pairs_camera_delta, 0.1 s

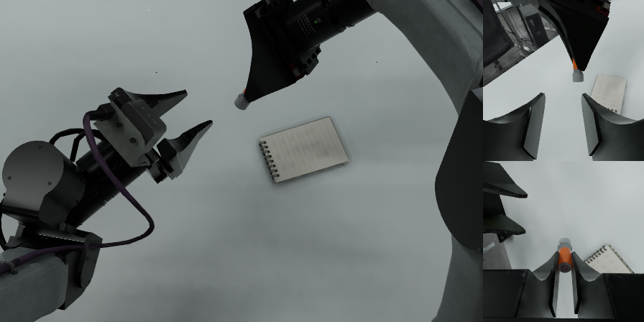R 16 -96 632, -76 34 55, 37 -47 80, 14. L -63 -62 604, 74 -64 20, 67 74 -10, 45. Camera 702, -2 -41 -91

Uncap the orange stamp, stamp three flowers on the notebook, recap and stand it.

R: position x=+45 y=-21 z=+34 rotation rx=+7.6 ry=+7.7 rz=-1.4 grip=-14 | L: position x=+0 y=+21 z=+24 rotation rx=-5.8 ry=-1.0 rz=+1.7 grip=+1
